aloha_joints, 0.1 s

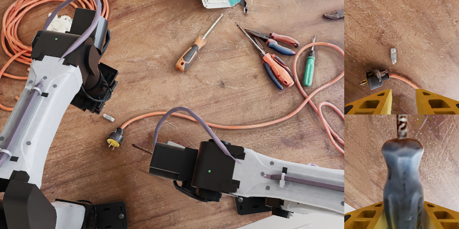R joints 69 73 50 -67 1 11, 68 -54 94, 0 -1 -100, 85 -53 1, 29. L joints -18 92 72 -71 0 -72, 264 147 119, -1 1 -100, 82 -57 -1, 22. Camera 47 15 814, 22 -3 -97, -13 -99 0
[-0.309, 1.607, 1.251, -1.235, 0.005, -1.265, 0.23, 1.204, 1.277, 0.865, -1.174, 0.015, 0.194, 0.31]

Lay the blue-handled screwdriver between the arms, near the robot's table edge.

[-0.309, 1.607, 1.251, -1.235, 0.005, -1.265, 0.25, 1.311, 1.315, 0.767, -1.040, 0.007, 0.223, 0.00]
